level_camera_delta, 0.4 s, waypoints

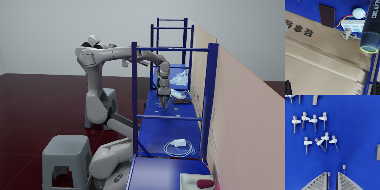R 173 772 1831, 1 100 0, 99 -1 -17, 13. L 39 493 2111, 92 38 -9, -4 32 95, 119. Camera 798, 0 34 94, 100 0 0

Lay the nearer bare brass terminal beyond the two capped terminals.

R496512501500501501502
